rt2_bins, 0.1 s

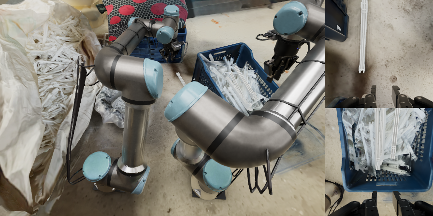R 356 -452 398, -22 -10 -97, 39 -92 1, 30. L 691 -22 154, 0 0 -100, -47 88 0, 30. Camera -156 -32 953, 52 3 -85, 7 -100 0

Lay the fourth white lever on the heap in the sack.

0 128 128 128 128 128 128 169 129 122 122 128 128 127 167
